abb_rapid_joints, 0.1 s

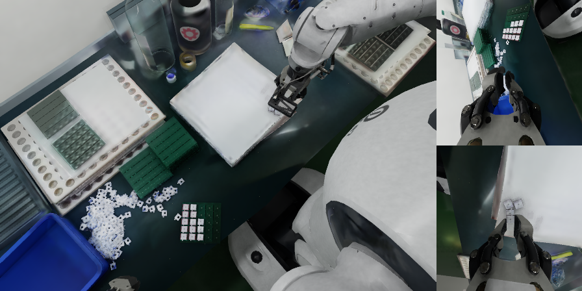R joints -16 -40 -1 -112 -31 -39 64, 311 -130 84, -7 23 -97, 97 26 -1, 15. L joints 149 -18 -120 -74 120 8 76, 205 487 129, 30 -76 -58, -65 28 -71, 0. Camera 158 261 819, 23 -20 -95, -66 -75 0
T_ROB_R: MoveAbsJ [-15.6,-39.6,-1.2,-112.2,-31.0,-39.2,64.4], vmax, fine, tool0;
T_ROB_R: g_MoveTo 14.9;
T_ROB_L: MoveAbsJ [148.9,-18.0,-120.0,-74.2,119.9,8.3,76.2], vmax, fine, tool0;
T_ROB_L: g_MoveTo 0.0;

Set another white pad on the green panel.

T_ROB_R: MoveAbsJ [-14.9,-48.8,-1.4,-113.1,-29.4,-33.4,68.5], vmax, fine, tool0;
T_ROB_R: g_MoveTo 8.8;
T_ROB_L: g_MoveTo 0.3;
